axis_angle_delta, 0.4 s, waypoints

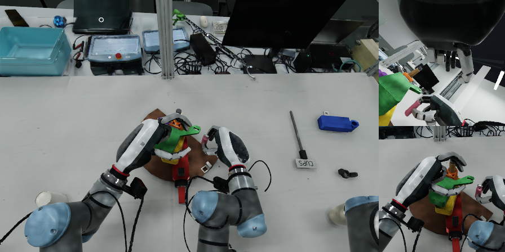R 544 -153 112, 41 78 -48, 89 -45 4, 21, tips -29 117 187, -30 153 188, -52 159 185, -19 106 114, -62 116 85. L 458 -60 314, -17 -96 21, -91 7 -41, 56, tips -66 -94 181, -64 -169 184, -84 -159 173, -37 -102 119, -79 -117 77. Camera 186 -29 844, 50 -7 -86, -6 -100 5

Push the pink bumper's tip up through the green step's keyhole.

right position: 0.4 0.4 0.1; rotation: 0.42 0.01 -0.91 0.1; gripper: 0.0; thumb: 0.0 0.0 0.0; index: 0.0 0.0 0.0; middle: 0.0 0.0 0.0; ring: 0.0 0.0 0.0
left position: 0.0 0.0 -0.1; rotation: 0.53 -0.27 0.80 0.4; gripper: 6.0; thumb: 0.0 -0.1 -0.1; index: 0.0 0.1 0.0; ring: 0.0 0.0 0.0
